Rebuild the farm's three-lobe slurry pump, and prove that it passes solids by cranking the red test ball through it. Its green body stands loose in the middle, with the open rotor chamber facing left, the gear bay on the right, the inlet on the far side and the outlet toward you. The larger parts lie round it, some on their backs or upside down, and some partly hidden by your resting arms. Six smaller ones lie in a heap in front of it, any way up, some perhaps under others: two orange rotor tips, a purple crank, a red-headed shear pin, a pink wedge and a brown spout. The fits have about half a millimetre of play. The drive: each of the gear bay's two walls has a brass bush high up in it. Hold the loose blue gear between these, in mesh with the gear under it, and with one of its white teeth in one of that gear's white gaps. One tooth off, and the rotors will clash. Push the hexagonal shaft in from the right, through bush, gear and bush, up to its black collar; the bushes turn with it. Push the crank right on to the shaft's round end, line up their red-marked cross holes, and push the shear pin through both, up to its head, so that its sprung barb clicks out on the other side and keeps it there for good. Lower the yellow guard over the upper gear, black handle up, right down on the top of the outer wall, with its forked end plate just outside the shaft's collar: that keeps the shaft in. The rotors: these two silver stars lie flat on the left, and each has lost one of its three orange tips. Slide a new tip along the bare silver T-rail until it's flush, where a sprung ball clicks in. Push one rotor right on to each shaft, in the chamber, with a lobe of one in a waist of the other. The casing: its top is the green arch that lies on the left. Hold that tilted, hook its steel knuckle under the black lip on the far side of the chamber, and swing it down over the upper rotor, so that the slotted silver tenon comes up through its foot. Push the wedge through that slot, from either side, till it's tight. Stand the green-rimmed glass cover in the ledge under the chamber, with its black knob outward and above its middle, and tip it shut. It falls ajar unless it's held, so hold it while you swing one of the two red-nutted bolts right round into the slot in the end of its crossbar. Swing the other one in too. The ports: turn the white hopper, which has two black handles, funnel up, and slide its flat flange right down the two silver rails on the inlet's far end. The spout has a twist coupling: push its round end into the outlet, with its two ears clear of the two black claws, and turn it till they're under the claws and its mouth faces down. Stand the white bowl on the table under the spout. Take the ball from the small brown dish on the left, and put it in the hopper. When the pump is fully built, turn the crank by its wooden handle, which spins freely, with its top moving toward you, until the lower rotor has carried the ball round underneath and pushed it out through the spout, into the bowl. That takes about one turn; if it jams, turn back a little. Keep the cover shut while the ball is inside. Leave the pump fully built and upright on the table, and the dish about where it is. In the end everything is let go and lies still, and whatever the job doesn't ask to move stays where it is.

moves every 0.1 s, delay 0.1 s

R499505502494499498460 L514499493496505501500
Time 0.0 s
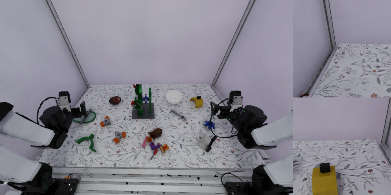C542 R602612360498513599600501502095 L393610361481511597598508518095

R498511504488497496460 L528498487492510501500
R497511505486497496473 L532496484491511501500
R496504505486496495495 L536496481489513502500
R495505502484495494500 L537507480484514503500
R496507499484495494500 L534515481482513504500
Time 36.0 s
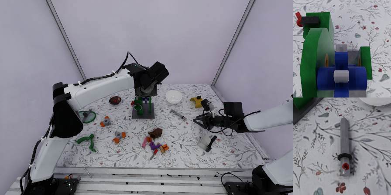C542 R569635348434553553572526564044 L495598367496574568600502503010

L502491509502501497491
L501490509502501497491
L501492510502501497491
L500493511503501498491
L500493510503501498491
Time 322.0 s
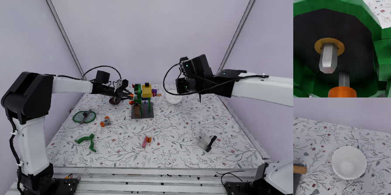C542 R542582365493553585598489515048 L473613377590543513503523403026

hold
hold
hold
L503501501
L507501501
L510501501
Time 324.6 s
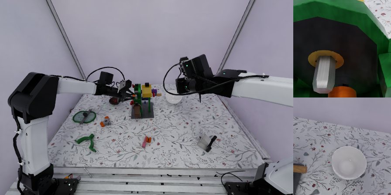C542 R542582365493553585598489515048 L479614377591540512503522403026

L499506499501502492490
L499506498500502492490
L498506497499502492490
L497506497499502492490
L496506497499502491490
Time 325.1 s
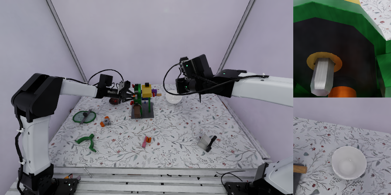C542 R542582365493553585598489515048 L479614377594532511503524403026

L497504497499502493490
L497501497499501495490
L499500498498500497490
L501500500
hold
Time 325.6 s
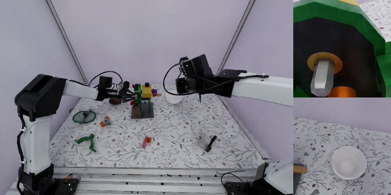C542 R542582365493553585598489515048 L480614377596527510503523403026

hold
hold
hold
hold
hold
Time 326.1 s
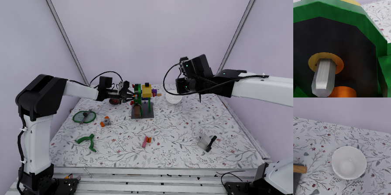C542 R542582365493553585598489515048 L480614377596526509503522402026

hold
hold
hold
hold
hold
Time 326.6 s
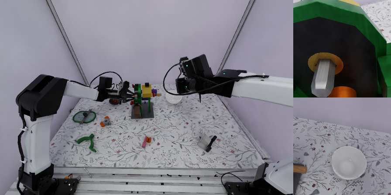C542 R542582365493553585598489515048 L480614377596526509504523403026

hold
L501500500
L504500500
L506500500
L506500501
L507500501
L509500502
L508500502
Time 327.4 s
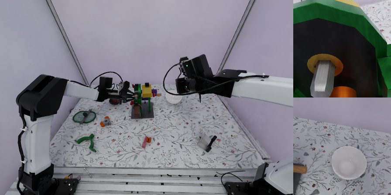C542 R542582365493553585598489515048 L481614377596525510504523403026

L507500502
L505500502
L504500502
L504500502
L503500502
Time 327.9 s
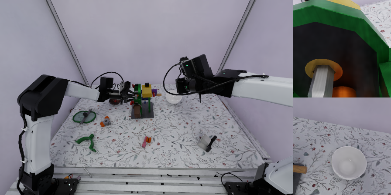C542 R542582365493553585598489515048 L482614377596525510504523403026

hold
hold
hold
hold
hold
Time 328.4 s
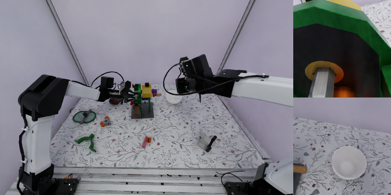C542 R542582365493553585598489515048 L482614377596526509504522403026

L500500501501500500514
L500500501500500500510
L500500501500500500509
L498502500
L495504500
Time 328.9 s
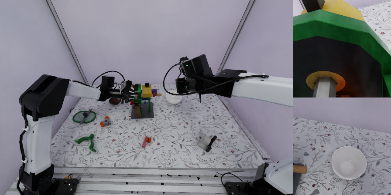C542 R542582365493553585598489515048 L484613377596525509503523403036

L495505500
L496504499
L497504498
L497505498
L497504498
L497504499
L497503499
L498501500
L498501500
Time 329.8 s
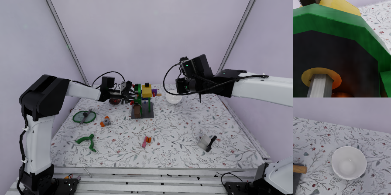C542 R542582365493553585598489515048 L483614377596526509503522402036

hold
hold
hold
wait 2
R493511492498493498505 L490497499
R485521483495486496505 L481494498
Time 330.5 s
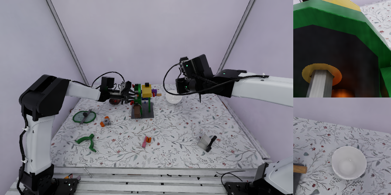C542 R542582365493553585598489515050 L483615377596526509503522402036

R485521483495487496500 L482494498
R479520478494483496500 L479486496
R476517476494480497500 L480477492504504498500
R481514479495484497500 L486475490505505497500
R479518476494482497500 L492474491506505497500
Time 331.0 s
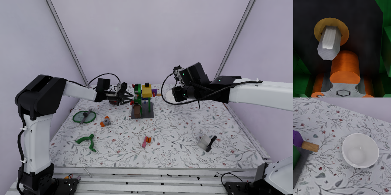C542 R537592359485561578594484531053 L474618378595529512507517402036

R477518474494480496500 L499477491506505497500
R482515478495483497500 L503480490505506497500
R480519475494481496500 L504481491504505497500
R478521474493480496500 L504480492504505497500
R482518477494483497500 L504481493504504497500
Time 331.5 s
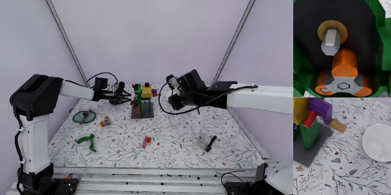C542 R531599352475567570586482548053 L472616377595528511506519402036

R479523474493481496500 L503486495503504498500
R478529473492480494500 L503494497502502499500
R482526477493483495500 L502501498
R479532474491481494500 L502503500
R479537471490480492500 L501503501
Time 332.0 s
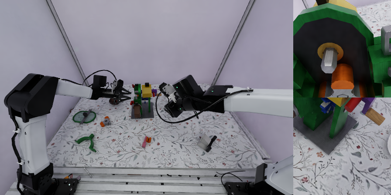C542 R524605345464573559573482566053 L473611376596525509503522403036

R483531476491483493500 L500503502
R481535472490481493500 L500503501
R481536470489479492500 L500503501
R485529474491483493500 L500503501
R483533470490481492500 L500503502
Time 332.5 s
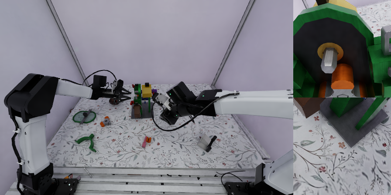C542 R517614338460579546559483579053 L473611376596525509503522403036

R481531469490480493500 L500502502
R484524475492483495500 L500502501
R482525474491482495500 L500503501
R482520476492483495500 L500503501
R481519477492483496500 L500503501
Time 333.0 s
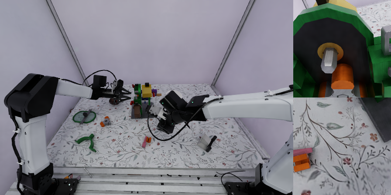C542 R512625330460586531541487590053 L473611376596525509503522403036

R486515480493487496500 L500503501
R489513482493488497500 L500503501
R491510484494490497500 L500503501
R489510484494490497500 L500503501
R490511483494490497500 L500503500
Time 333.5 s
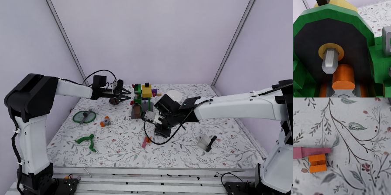C542 R508630326460589523530489595053 L473611376596525510504523403036

R492511484494491497500 L500502500
R493510485494492498500 L500502500
R494509486494492498500
R493509486494492498500
R493507487495493498500
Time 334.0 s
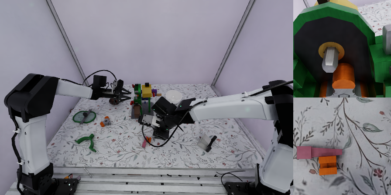C542 R506633324461590517523491597053 L473611376596525510504523403036

R495505488495494498500
R497504489496496499500
R497503490496496499500
R498503491496497499500
R497503491496497499500
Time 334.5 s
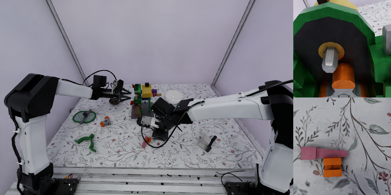C542 R505633323461591516521492598053 L473611376596525510504523403036

R498503492496497499500
R499502494497498499500
R500501497
hold
hold
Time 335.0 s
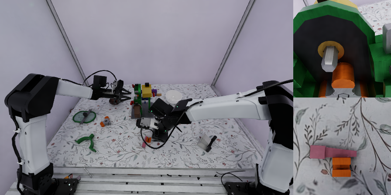C542 R505634320461592511518496598053 L473612376596526510504523403036

hold
hold
R496510502501502501500
R492518502501502502500
R490523503501503503500
R490523504501503503500
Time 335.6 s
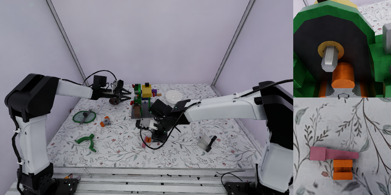C542 R504637320462592511517496598053 L473612376596526510504523403036

R492520504501504503500
R493516504501504503500
R494513503501504503500
R496511502501503502500
R497511502501503502500
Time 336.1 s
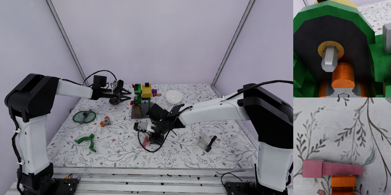C542 R500643321460591511518496598053 L473612376596526510504523403036

R497512502500503502500
R497513502500503501500
R498512502500503501500
R498508502500503501500
R497503502501503502500
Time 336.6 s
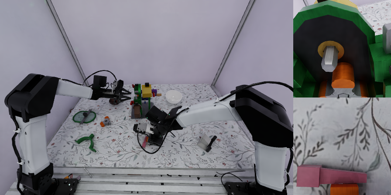C542 R500646321461592511518496598053 L473612376596526510504522403036

R497501503501503503500
R497500503501503503500
R498500503501503502500
R499501502501503502500
R500501502501503502500
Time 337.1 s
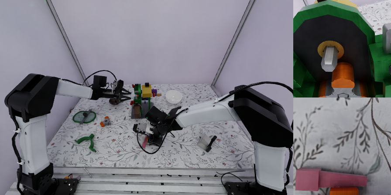C542 R499646322460591511519496598053 L473612376596526510504522403036

R501502501
R502502500
hold
R500498501
hold
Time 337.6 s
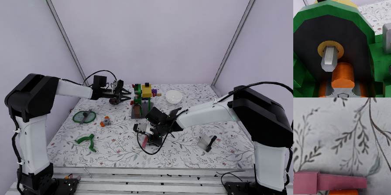C542 R499647322459590512521496598053 L473612376596526510504522403036

hold
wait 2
R501499500500500499460
R501499500500500499460
R501499500500500499461
R501499500500500500477
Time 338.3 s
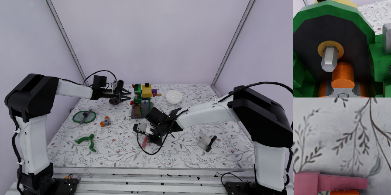C542 R499647322459590512521496598023 L473612376596526510504522403036

R501499500500500500477
R501499500500500499477
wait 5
R500485500
R500471500
R485467497500496502490
R468463495500492507490
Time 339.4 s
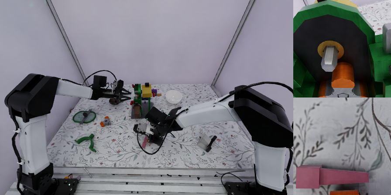C542 R500646321462592511521497598023 L473612376596526510504522403036

R462469495501491508490
R459482492499490508490
R458497488497489506490
R455508487496488505490
R455518486496489503490
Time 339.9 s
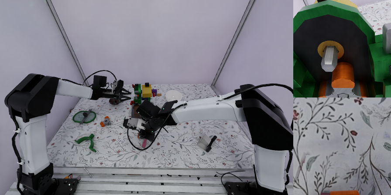C542 R486634320453588511514495599023 L473612376596526510504522403036

R458519486496490503490
R462516489496492503490
R468512492497493503490
R477514494497494503490
R485518495498495502490
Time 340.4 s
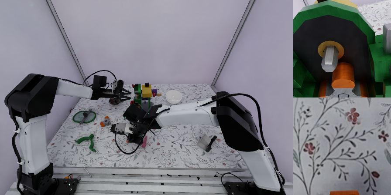C542 R472638317451587505506497600023 L473612376596526510504522403036

R490521495497496502490
R489519496498496502490
R489517497498496503490
R488514498499497504490
R487513499499497505490
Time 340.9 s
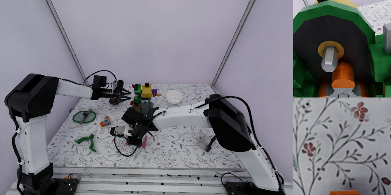C542 R472644316454589503505499600023 L473612376596526510504522403036

R487513499500497505490
R487513499500497505490
R489512498499497505490
R490511498499497504490
R491510498499497504490
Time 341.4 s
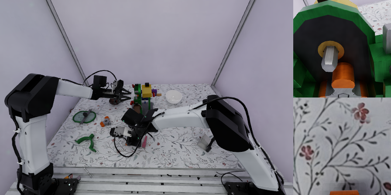C542 R471645316453588503505499600023 L473612376596526510504522403036

R491510498499497504490
R491510498499497504490
R493510498499497503490
R495507498499498502490
R498502499
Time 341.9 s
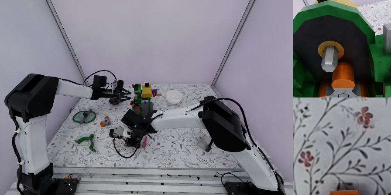C542 R469647316451587502503499600023 L473612376596526510504522403036

hold
hold
R502501500
R502501500
R502501500
R502501500
R502501500
R502501500
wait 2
R501500500500500500526
R500499500500500500526
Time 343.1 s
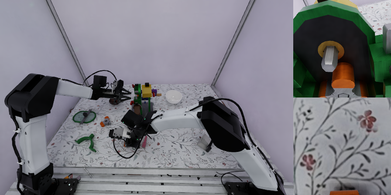C542 R469647316449586501502500600024 L473612376596526510504522403036

R500500500500500500524
hold
hold
hold
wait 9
R504491500 L492502488497499502521
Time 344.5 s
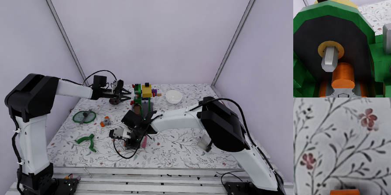C542 R469648315450586501502500600048 L473612376596526510504522403036

R508483500 L484504475493497503521
R513476500 L477507463490496505514
R512475501 L480501467493496504500
R517467503501501501500 L477494471495495504500
R519460506501502502500 L473496472495494505500
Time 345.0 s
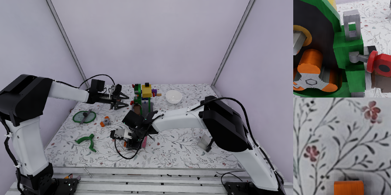C542 R471647314451587500502501600048 L469614366595529507504512401056

R524456507501503502500 L468504463492493506500
R519460507501503502500 L475504472494494505500
R526462513502507502500 L477505471493494506500
R534466516501511502500 L478506471492494507500
R544467519501515501500 L474510463489493509500
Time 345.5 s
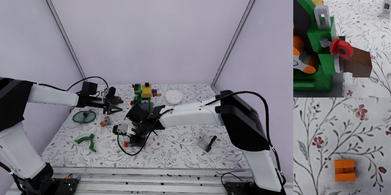C542 R478638315450587502504500600048 L462615354593535509509502400056

R532468520502514502500 L478507472492494508500
R530464523503516503500 L481508475491494508500
R532466522503516503500 L484511477490494509500
R541468522503518502500 L482515472487493511500
R532471519503515502500 L485512477489494509500
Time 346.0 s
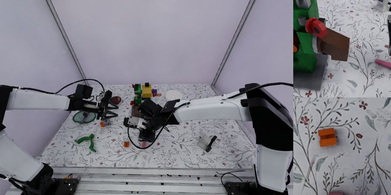C542 R491630319451587508518501598048 L457616345590544509515491401056

R533468522504517503500 L487510479489493510500
R535470521503517502500 L489512480487493510500
R544471522503519501500 L490514477484492512500
R535473520503516502500 L491512480487494509500
R537473520503517501500 L494512480487494510500
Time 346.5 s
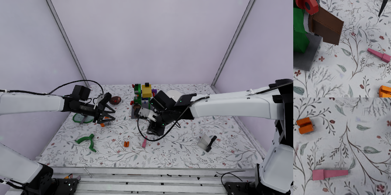C542 R502621326450585519534499594048 L454617340584553509523481404056

R539474518502517501500 L494512481486494510500
R546475518501519500500 L495512480485493512500
R540478516501516500500 L495509484488494510500
R541477517502516500500 L495506487489493510500
R541478515501516499500 L496504490489493510500
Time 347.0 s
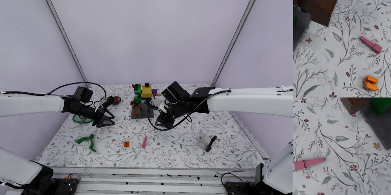C542 R512613332452583529548498587048 L453621335578563504530469410056

R548478516501518499500 L498503490488493511500
R540480513501516499500 L498501493492494509500
R541479513501516499500 L498502492492493510500
R542479513501517499500 L497505491492492512500
R549478515501519499500 L498504491491491514500
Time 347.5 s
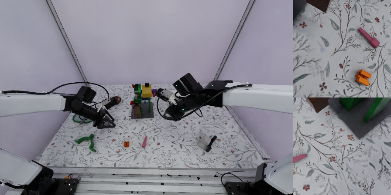C542 R522607337455582535560498580048 L454622332572570501538462416056

R542480514501516499500 L498501494494492511500
R529485508501512499500 L497502493493489514500
R516493501501507499500 L497505491492487517500
R511496500500505499500 L499506488492485521500
R510495501501504499500 L499506488492483522500
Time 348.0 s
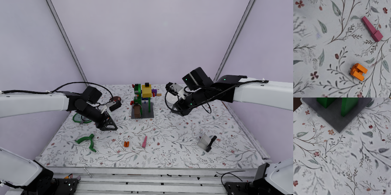C542 R532603341460582540569498572048 L457624328558581498552460424056

R510495501501504499500 L497507488494480524500
R508495500501504499500 L495509489496478525500
R506495500501503500500 L494510489498477525500
R504497500 L493512490501476525500
R502500501 L492513491504474525500
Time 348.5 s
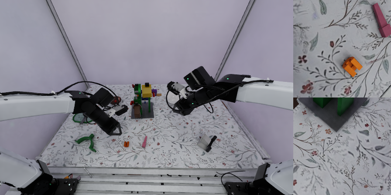C542 R534602341461582542571497570048 L460626322538592501571471436056

R501503500 L492514492506474524500
R500503500 L492514493510474523500
R500503500 L492513495513474522500
R500503500 L493511496517474519500
R500502500 L493510497521474517500
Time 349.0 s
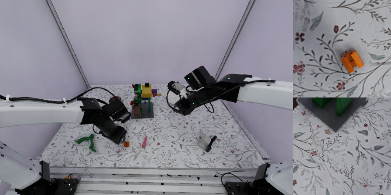C542 R534601340462582543572497570048 L463630314514598512588493453056

L492509498524475514500
L492507499527476512500
L492507500529478509500
L491507501531479507500
L491506502532481503500
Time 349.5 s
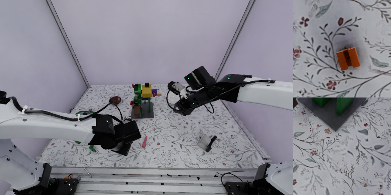C542 R534602340462582542572497570048 L466634307497594535595513473056

L491506502534483501500
L491505503535485497500
L493504503535488495500
L491500508528491495500
L492497509526493494500
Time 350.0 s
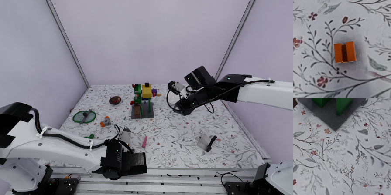C542 R534602340462582542572497570048 L468638301492578562598516492056

L493495509525494493500
L494497507525496493500
L492498506521497497500
L492497507520498496500
L494495508520498494500
